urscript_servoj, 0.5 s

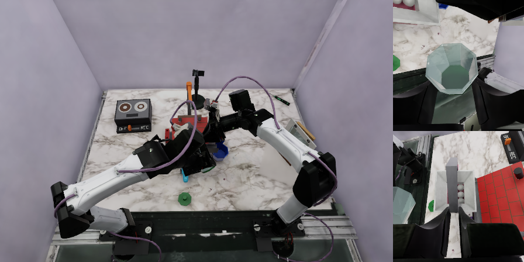R joints 28 94 82 -32 -59 -28, 285 3 250, -8 93 -35, 98 1 -21, 12. L joints -61 75 78 -51 -8 -72, 166 -5 261, 45 -51 -73, 8 -79 61, 54. Camera -158 45 954, 56 -2 -83, -2 -100 2
servoj([0.4831, 1.6337, 1.4262, -0.5611, -1.0353, -0.4835]) # right
rq_move(220) # right
servoj([-1.0638, 1.3127, 1.3686, -0.8840, -0.1309, -1.2553]) # left
rq_move(97) # left

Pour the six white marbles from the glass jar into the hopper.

rq_move(255) # right
servoj([-1.0985, 1.2881, 1.3451, -0.8229, -0.2335, -1.2070]) # left
rq_move(214) # left
